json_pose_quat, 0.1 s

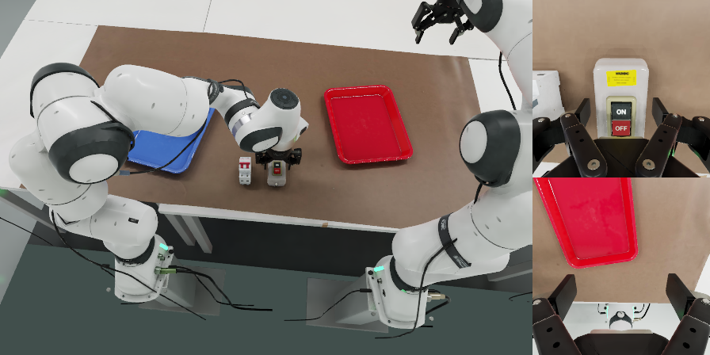R 528 -384 377, -10 -3 -99, 4 -100 3, 88. L 284 6 45, 1 0 -100, 8 -100 0, 75. Camera -235 9 988, 45 3 -89, 10 -100 2
{"right": {"position": [0.528, -0.384, 0.377], "rotation": [0.016, 0.998, 0.022, -0.051], "gripper": 0.088}, "left": {"position": [0.284, 0.006, 0.045], "rotation": [0.001, -0.999, -0.040, -0.003], "gripper": 0.075}}

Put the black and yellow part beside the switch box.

{"left": {"position": [0.282, 0.007, 0.044], "rotation": [0.001, -0.999, -0.039, 0.002]}}
